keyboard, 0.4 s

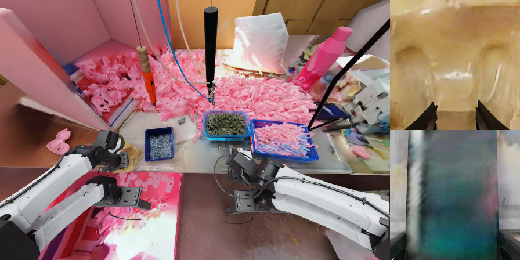R 198 645 204, 2 91 41, 100 -1 -3, 79. L -360 633 237, -8 97 23, 96 1 28, 31. Camera 663, -1 82 57, 100 2 0

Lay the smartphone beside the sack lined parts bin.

R> x40 L> a1 s1 x31
